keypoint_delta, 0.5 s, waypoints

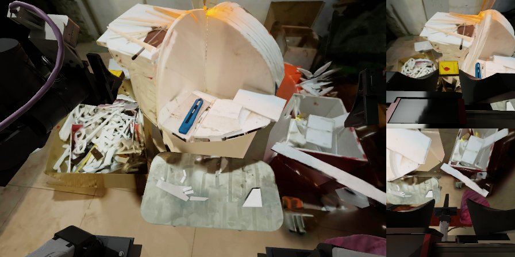R 371 308 218, 5 87 48, 100 -2 -6, 87. L -213 269 327, 19 19 96, 98 0 -20, 52. Camera 628, -2 83 56, 100 3 0

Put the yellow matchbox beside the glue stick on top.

R500500500500499500500500500 L503454632541490472559489499
